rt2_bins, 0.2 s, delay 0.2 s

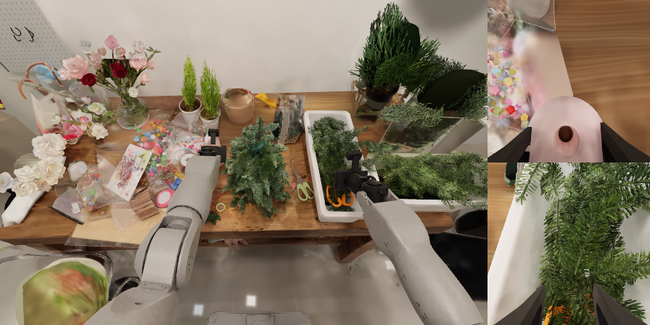R 604 -287 180, 73 8 -67, 8 -100 -3, 41. L 782 186 73, 67 -5 -74, -6 -100 0, 52. Base. Head 0 57. Camera 159 58 949, 54 1 -84, 0 -100 -1

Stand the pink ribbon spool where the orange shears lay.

0 123 127 130 126 125 128 136 128 127 128 129 127 128 221 128 128 128 128 128
